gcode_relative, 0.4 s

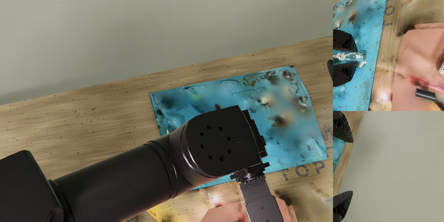R 483 -343 260, 94 24 -24, 25 -97 1, 92. L 467 -178 27, 31 -29 -91, 13 96 -26, 19. Camera 162 94 761, 52 -20 -83, -37 -93 0

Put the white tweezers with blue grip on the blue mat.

T2 G91 G1 X-0.7 Y-0.8 Z-6.2 A0.0 B0.0 C0.0 S0.0
